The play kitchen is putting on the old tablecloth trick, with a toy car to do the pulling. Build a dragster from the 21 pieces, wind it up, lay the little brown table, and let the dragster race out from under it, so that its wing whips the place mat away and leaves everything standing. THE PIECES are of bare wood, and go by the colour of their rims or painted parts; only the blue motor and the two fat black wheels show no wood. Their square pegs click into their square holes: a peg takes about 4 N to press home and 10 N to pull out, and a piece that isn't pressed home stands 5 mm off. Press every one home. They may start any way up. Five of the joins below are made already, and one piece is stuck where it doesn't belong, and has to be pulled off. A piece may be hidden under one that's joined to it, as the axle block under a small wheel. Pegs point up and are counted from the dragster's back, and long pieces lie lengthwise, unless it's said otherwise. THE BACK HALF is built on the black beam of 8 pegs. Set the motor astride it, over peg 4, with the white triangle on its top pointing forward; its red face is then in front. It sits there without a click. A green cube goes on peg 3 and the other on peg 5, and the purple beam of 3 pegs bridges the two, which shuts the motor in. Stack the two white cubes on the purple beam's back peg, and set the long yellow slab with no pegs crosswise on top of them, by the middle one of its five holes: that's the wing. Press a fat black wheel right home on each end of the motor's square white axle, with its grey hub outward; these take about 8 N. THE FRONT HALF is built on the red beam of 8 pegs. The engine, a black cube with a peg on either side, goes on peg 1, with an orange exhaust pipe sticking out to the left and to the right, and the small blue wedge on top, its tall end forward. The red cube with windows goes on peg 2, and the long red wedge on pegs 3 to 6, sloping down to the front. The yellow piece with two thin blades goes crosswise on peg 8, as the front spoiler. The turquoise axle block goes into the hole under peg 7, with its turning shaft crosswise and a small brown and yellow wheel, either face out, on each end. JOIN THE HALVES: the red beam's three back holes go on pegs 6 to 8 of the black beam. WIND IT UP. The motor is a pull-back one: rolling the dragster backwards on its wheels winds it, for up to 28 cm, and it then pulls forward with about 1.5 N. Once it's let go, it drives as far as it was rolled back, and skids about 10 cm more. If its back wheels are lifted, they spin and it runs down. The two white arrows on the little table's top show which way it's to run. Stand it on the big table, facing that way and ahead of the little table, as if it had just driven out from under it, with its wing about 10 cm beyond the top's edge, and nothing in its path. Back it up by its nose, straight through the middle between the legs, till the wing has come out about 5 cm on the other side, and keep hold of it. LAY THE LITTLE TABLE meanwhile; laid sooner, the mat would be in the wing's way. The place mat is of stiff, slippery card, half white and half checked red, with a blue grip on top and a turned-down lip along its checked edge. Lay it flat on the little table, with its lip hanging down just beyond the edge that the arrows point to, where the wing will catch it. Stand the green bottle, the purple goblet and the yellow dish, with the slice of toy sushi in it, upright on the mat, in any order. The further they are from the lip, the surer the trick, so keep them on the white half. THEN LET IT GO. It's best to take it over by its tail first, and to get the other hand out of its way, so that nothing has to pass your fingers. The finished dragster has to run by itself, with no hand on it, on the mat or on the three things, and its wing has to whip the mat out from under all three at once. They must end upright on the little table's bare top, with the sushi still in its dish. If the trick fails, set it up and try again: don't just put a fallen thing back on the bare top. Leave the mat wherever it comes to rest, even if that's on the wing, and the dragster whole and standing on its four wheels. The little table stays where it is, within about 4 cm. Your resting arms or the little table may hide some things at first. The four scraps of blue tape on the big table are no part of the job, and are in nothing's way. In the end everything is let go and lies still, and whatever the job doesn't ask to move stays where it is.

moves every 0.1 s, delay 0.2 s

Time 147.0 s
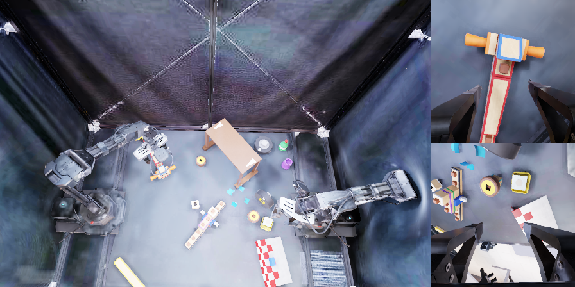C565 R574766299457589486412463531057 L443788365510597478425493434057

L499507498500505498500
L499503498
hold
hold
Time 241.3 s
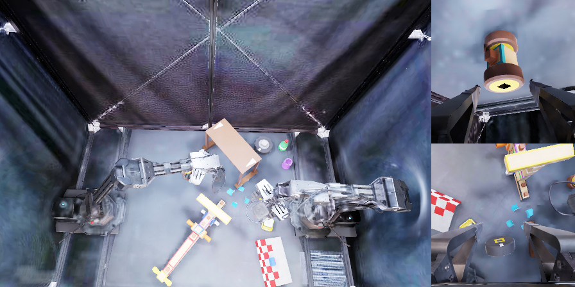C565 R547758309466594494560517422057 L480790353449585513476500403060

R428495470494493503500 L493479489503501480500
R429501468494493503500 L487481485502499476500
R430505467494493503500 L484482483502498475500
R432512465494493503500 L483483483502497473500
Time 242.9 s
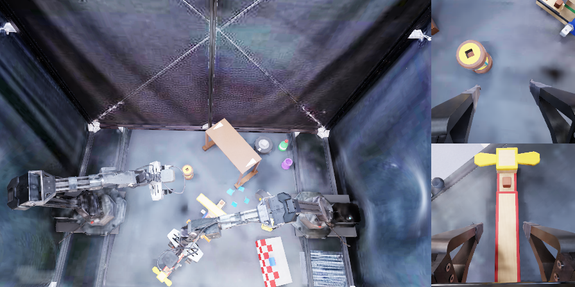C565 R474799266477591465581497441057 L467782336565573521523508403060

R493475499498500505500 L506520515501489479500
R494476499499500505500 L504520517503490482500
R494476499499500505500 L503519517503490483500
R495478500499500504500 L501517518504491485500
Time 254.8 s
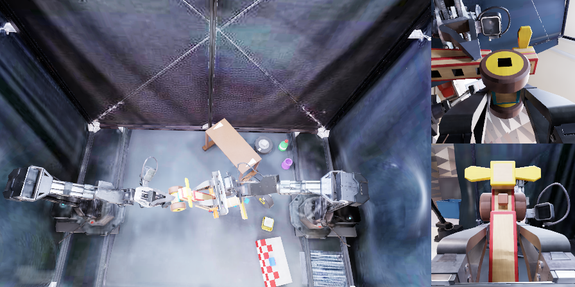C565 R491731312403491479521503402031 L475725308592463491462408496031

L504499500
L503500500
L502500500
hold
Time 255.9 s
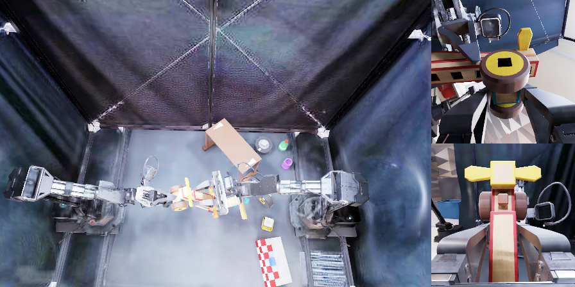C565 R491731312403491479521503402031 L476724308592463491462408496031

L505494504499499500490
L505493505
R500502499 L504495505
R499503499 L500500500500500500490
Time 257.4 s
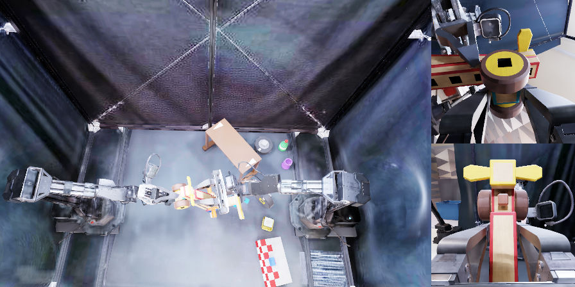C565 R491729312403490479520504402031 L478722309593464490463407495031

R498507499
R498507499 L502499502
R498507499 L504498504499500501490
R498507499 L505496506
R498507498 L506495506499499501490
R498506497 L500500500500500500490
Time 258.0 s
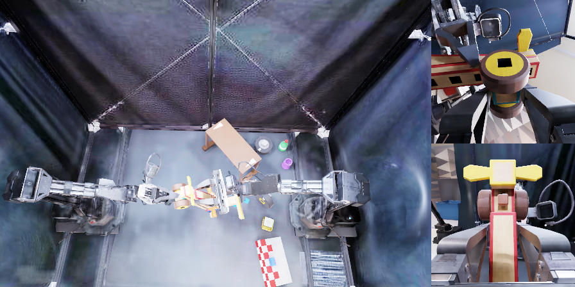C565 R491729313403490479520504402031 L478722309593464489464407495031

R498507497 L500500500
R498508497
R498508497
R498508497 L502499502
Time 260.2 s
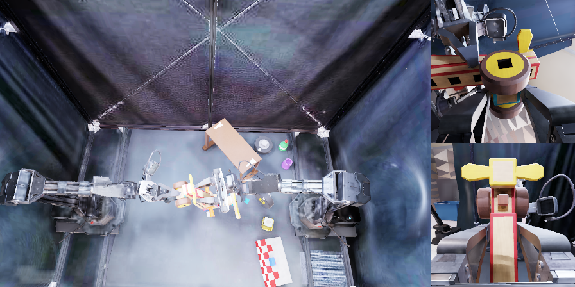C565 R492729314403489480519504402031 L479720310596473489473404496031

R497520488501497495490 L503501505
R497521485501497495490 L504500506
R497522483501496494490 L504500507
R497523483500496494490 L505500508499498501490
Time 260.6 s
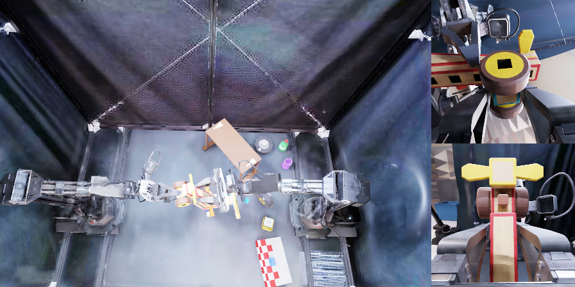C565 R492729314403489480519504402031 L480720310597476490476403497031

R496524482501496494490 L505500509498497501490
R496524483501497494490 L505500510498497501490
R497523483501497494490 L504500509498497501490
R497523483500496494490 L503500508
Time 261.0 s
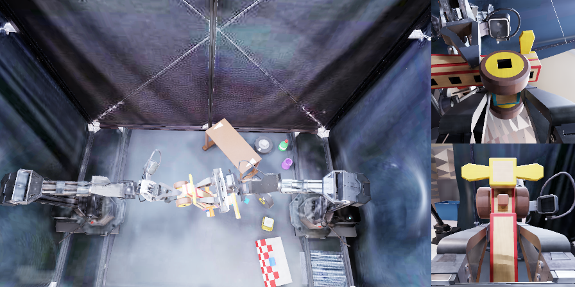C565 R492729314403489480520504402031 L480720310597477489476403497031

R497523483500496494490 L503499508
R497523482501496494490 L503499508
R497523482501496494490 L503499508
R497522482501496495490 L503499508
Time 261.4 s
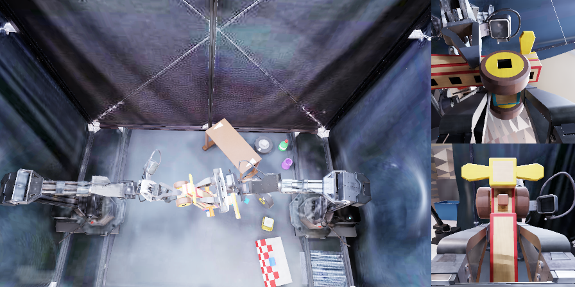C565 R492729314402490480519504402031 L480720311597477490476403497031

R496523482501496495490 L503500508
R497522482500496495490 L503499508
R497521486500497495490 L503500506499498500490
R498520490500498495490 L502499504499499500490
R498519493500498496490 L502499502
R498518496500499496490 L502499500499500499490
R499518501500500496490 L501498498500501499490
R499517504500501496490 L501497497
R499516507499501496490 L501499495
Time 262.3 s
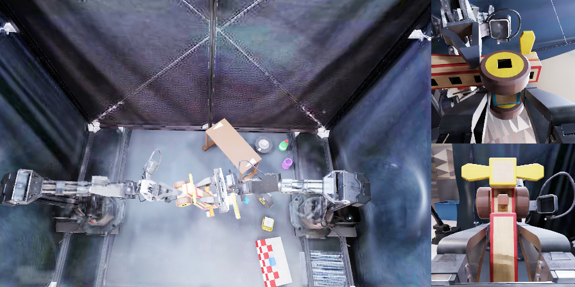C565 R492729314403490480519504402031 L480720311597477490476403497031

R500516509499502497490 L500498494500502499490
R500513510500502498490 L500498493
R501511514499503498490 L499499492500503499490
R502509515499503498490 L498499490500503499490
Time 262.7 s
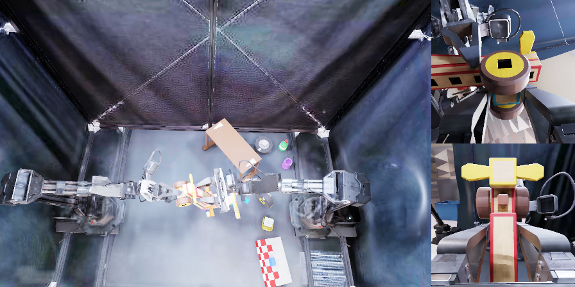C565 R492729314403489480520504402031 L480720311597477490476403497031

R501509515499503498490 L499500491500503499490
R501509514500503498490 L499500491500503499490
R502509515500503498490 L498500490501503499490
R501510514499503498490 L498500491501503500490
R501510515499504498490 L498500491501503500490
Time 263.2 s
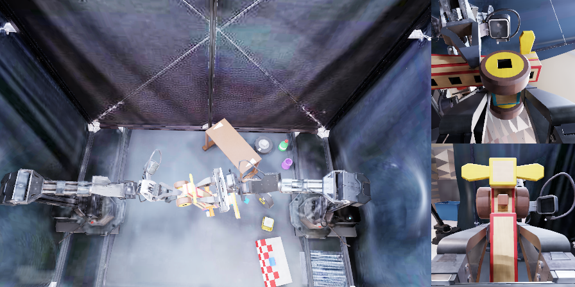C565 R492729314403489480520504402031 L480719311597476490476403497031

R501509515499504498490 L498500491501503500490
R501509515499504498490 L498500491
R501509515499503498490 L498500492
R501509516499504498490 L499500492
R501510515499504498490 L499500492
R501509516499504498490 L499500492
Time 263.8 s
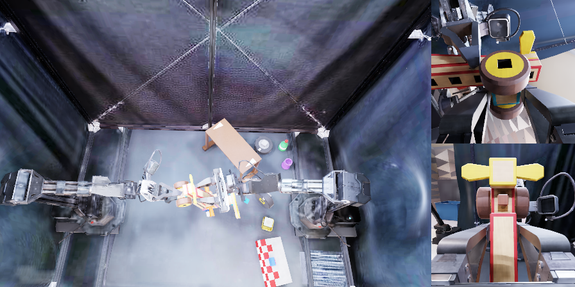C565 R492729314403489479520505402031 L480719310597476489476403497031

R501505507499502499490 L500501497500501500528
R500500499500500500490 L501501501500500501528
R500501498 L501502502499500501520
R500502498 L501501506
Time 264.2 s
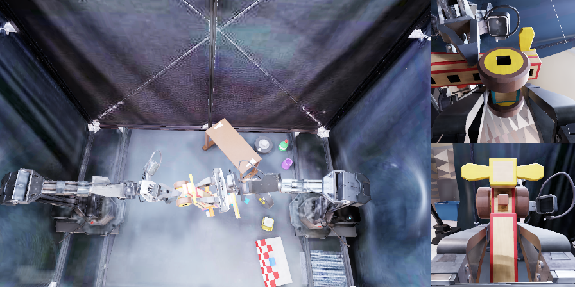C565 R492729314403489480519504402031 L480719309596476488476403496046

R500502499 L501501506
R500502499 L501500506
R500502499 L498501507
R500502498 L496501507
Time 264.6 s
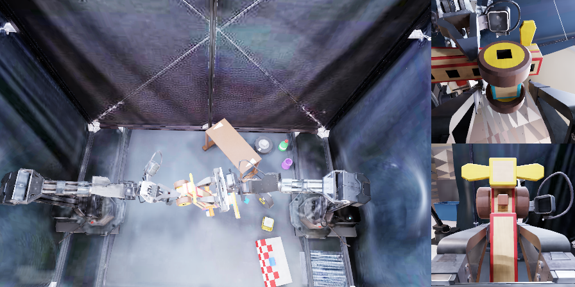C565 R492729314403489480519504402031 L480720308596477487476403497057

R500502499 L486505507
R500502499 L477509507
R500502499 L473509511500496504500
R500502499 L473509515500493506500
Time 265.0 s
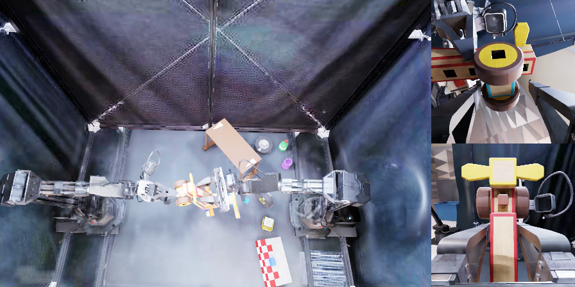C565 R492729314403489480519504402031 L477719309596475487475403497057

R500502499 L479504523498488512500
R500502500 L484501530497484517500
R498502499 L490500532495483522500
R496502498500500498490 L493501530492484526500
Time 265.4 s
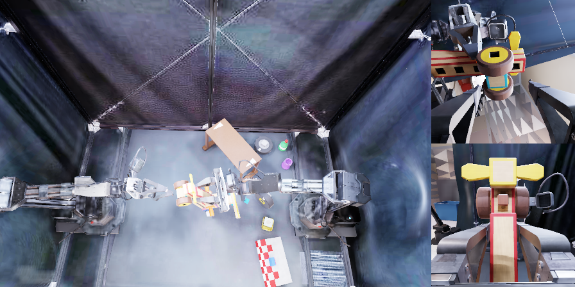C565 R492729314403489480519504402031 L468719314598483496483402496057

R483506495501498494490 L491513521490487531500
R470509492502497489490 L487523512488490534500
R462513488503496486490 L479539501487494537500
R460515486503495485490 L473550492487497538500
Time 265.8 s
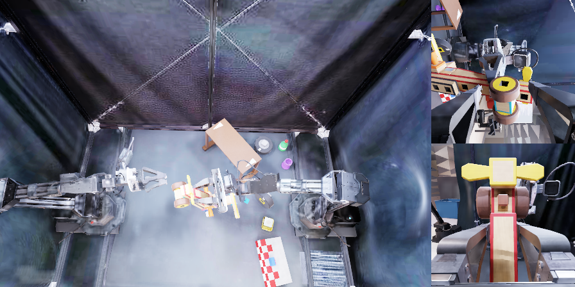C565 R489729313403493479521505402031 L465719324598514516514401504057

R464516484503494486490 L466561484488501538500
R469514484503494488490 L461567480488503538500
R474514482503493490490 L457569477489504536500
R476514481503493490490 L455570476490505534500
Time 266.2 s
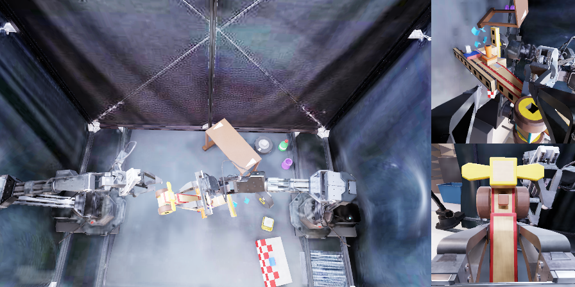C565 R476733309404510472528505404031 L457735322582556514554418519057

R479514480504493491490 L458565477492505531500
R480515479504493491490 L462560480493505528500
R481516476504492491490 L474542486496504520500
R482517476504491491490 L484528492497502514500
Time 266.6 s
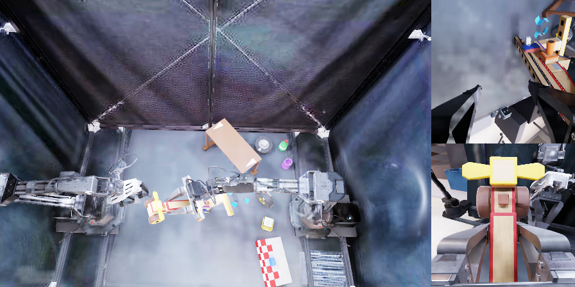C565 R468737303409522465537505407031 L444756315557582502580444522057

R484519471504489490490 L491517496499501508500
R484521468505488489490 L494512498499500506500
R487526462506487488490 L496509499499500505500
R489528458507486488490 L496509499499500504500
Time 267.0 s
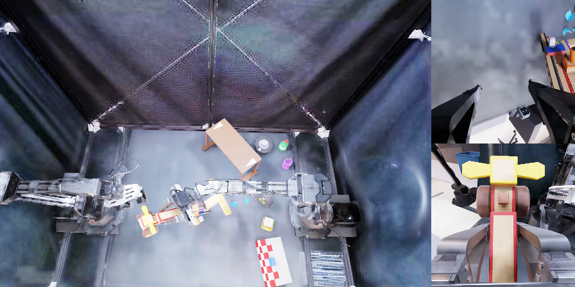C565 R461742294417534455549505413031 L440763312547588499586454522057

R496533457509485487490 L496509500500500504500
R500534458510485487490 L497508500500500504500
R507535462511487488490 L498506501500499503500
R511535465511488489490 L498504500
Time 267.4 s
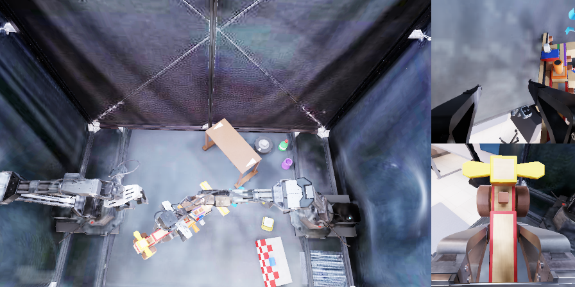C565 R458754278434551445566504425031 L440764312546589498587456521057

R516535470512489489490 L498503500
R518534473512491490490
R517537479513493490490
R515540483513495490490
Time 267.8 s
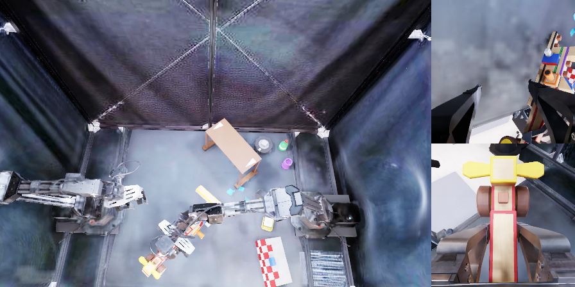C565 R464769265454570445579503438031 L439765312544590498588458522057

R510540489513498491490
R505540492513500492490
R500533495511501493490
R497526497509502495490
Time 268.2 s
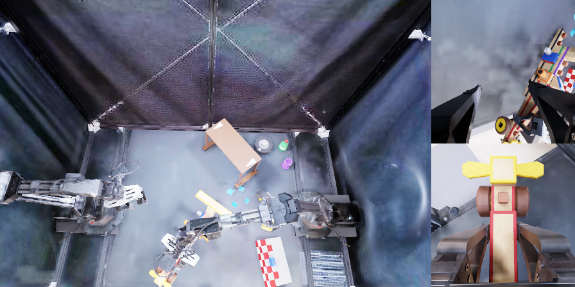C565 R470787258470584455584502446031 L439765312544590499588458522057

R494514499506502498490
R493506500504503499490
R494501501502503500490
R495500502
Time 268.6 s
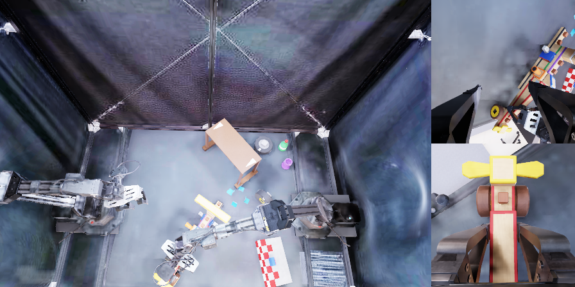C565 R470797257477591465584501446031 L439765312544590498588458522057

R496501502
R496501503
R496500503
R496500502
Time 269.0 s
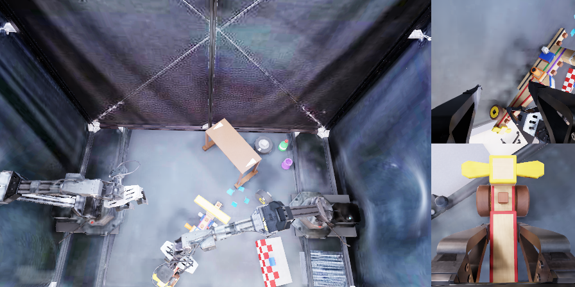C565 R470797256477592467584501446031 L439765312544590498588458522057

R496500502
R496500502
R496500502
R495500503
R496500503499502501528
R496501503500502501528
R496499503499502501519
R496496503
R497496501
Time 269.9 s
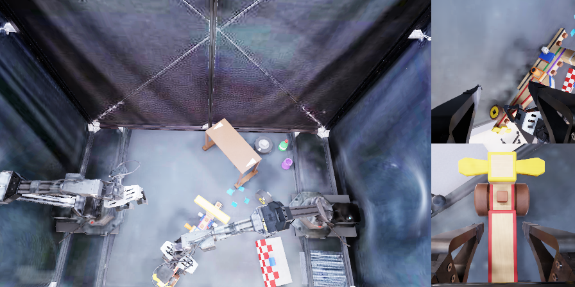C565 R470799256477592468584502446056 L439765312544590498588458522057

R498497501
R499497500
R499497500
R500498499
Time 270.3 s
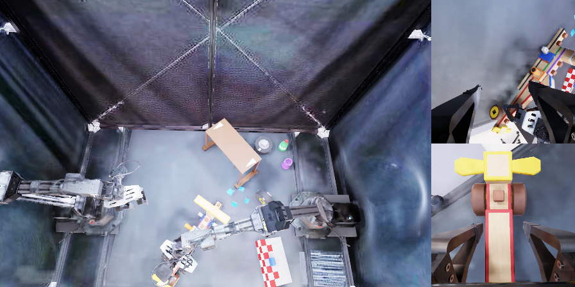C565 R469798257476592467583502445057 L439765312544590498588458522057

R500498499
hold
R501495501
R502492502
R506481506
R509471509
R511461512501499501500
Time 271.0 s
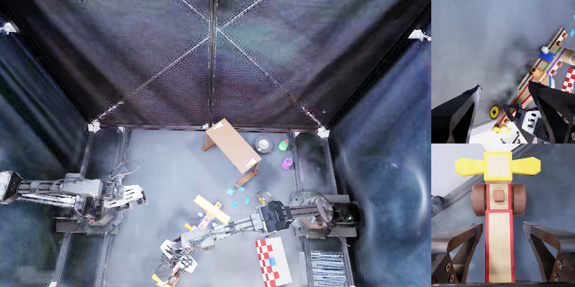C565 R469798257477592467583501445057 L439765312544590498588458522057

R512458514
R513459515
R513460516
R512457526500503499495
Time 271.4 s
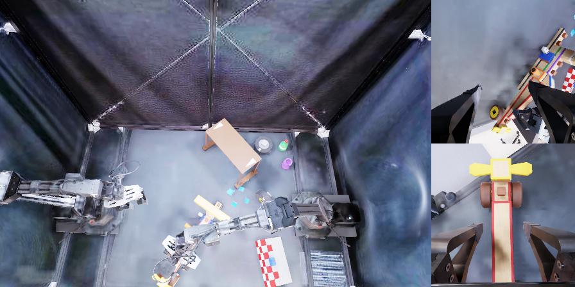C565 R473787261477592467583501445057 L439765312544590498588458522057

R513456533500507497495
R514452549499515495500
R516450560499521494500
R519449567499524493500
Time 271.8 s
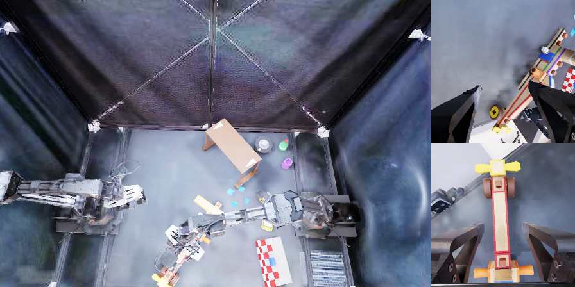C565 R476774269477592468580499440053 L439765312544590498588458522057

R522451569499525493500
R525453568499525492500
R528453566499526492500
R530455566499528493500
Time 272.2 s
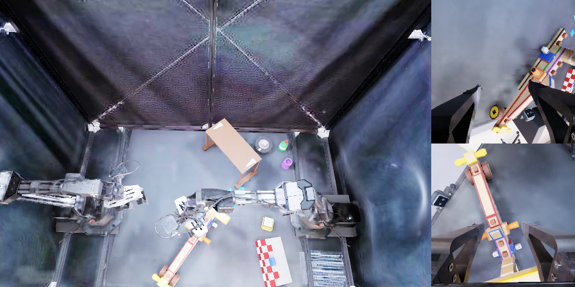C565 R482757292477593473558491419053 L439765312544590498588458522057

R532454566499529493500
R536458567499531493500
R539462567498533492500
R542469567498536492500
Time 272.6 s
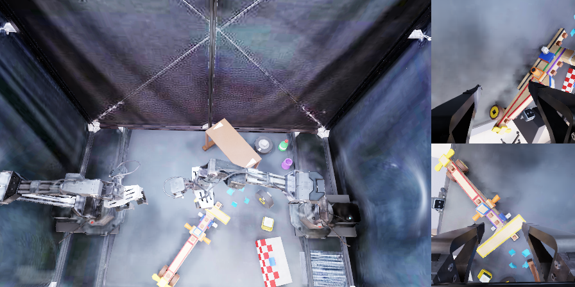C565 R493743315478595479523484404053 L439765312544590498588458522057

R545475567498539492500
R548484567497542492500
R551493566496544491500
R554507564496545490500
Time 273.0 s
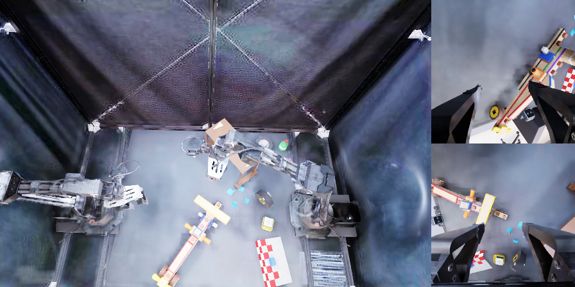C565 R507732339479597486475480405053 L439765312544590498588458522057

R556516562495547490500
R555527558495547490500
R554536555495546491500
R553545551496544491500
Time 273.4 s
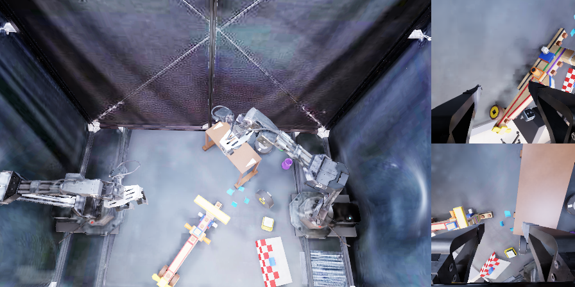C565 R526733361482598491425480436053 L439765312544590498588458522057

R553550547496543492500
R552555543497541492500
R552558540497540492500
R552561536497538493500
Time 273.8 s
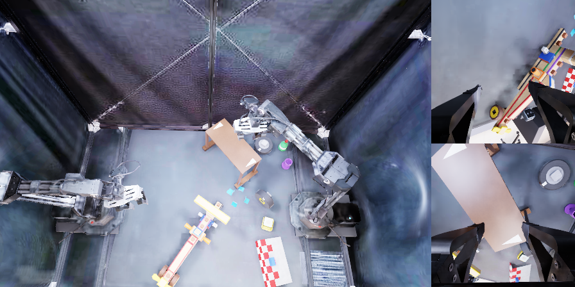C565 R547749380487599495401487495053 L439765312544590498588458522057

R552563534497537493500
R550564529498533493500
R547566525497530493500
R534563515497520494500
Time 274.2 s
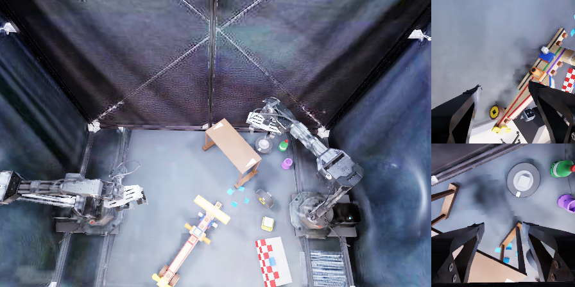C565 R562766390490599498407492536053 L439765312544590498588458522057

R523559507497512495500
R512549501498504496500
R506541497498500497500
R505528497498499497500
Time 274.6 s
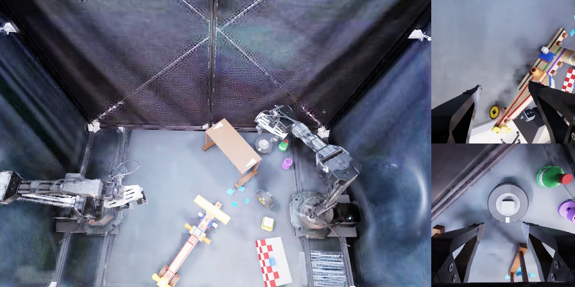C565 R572783396493600499419495558053 L439765312544590498588458522057

R505519497497499497500
R505514496497499497500
R505511496498499497500
R505510496498499497500
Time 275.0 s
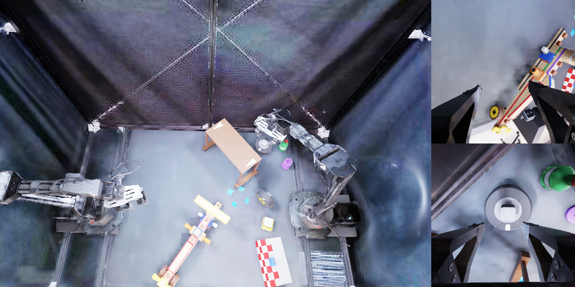C565 R572790396493600499419495559053 L439765312544590498588458522057

R505510496498499497500
R504509497498499497500
R503508497498499498500
R502505498
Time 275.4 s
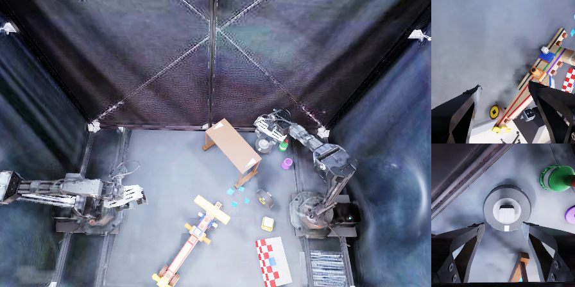C565 R572791396494600498419496559053 L439765312544590498588458522057

R501503498
hold
hold
hold
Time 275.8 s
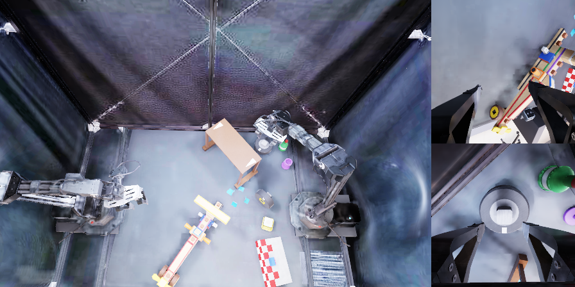C565 R573792395496600497419498558053 L439765312544590498588458522057

hold
R500503501
R500506501
R499512500
R499517500
R499518500
R499514500
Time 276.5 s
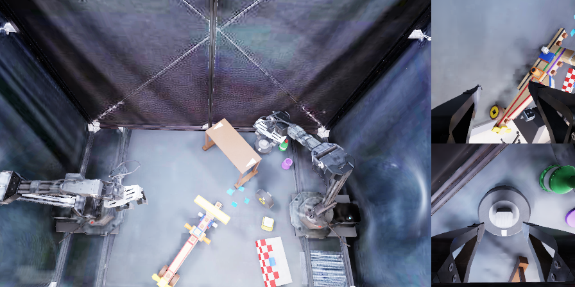C565 R573795395496600497419498558053 L439765312544590498588458522057

R499508500
R499504500
hold
hold
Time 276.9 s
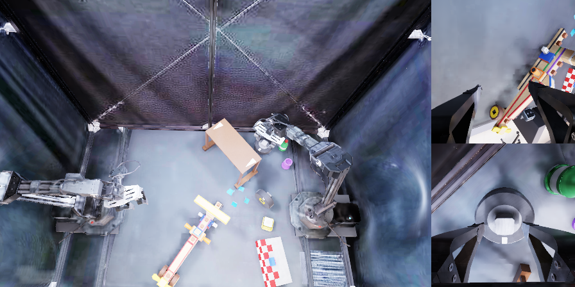C565 R573800396496600497419498558053 L439765312544590498588458522057

hold
hold
R500499500500500500460
R500499500500500500460
R500499500500500500474
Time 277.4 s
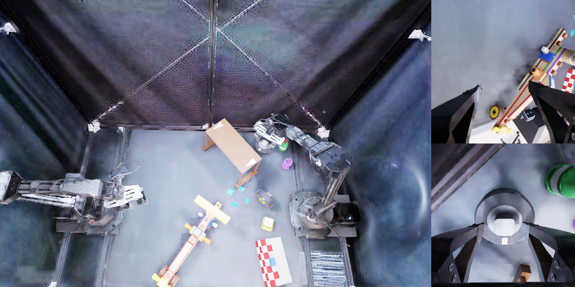C565 R573800396496600497419498559046 L439765312544590498588458522057

R500499500500500500487
R500499500500500500487
R500499500500500500487
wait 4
R500495501
R500492500
R500477499
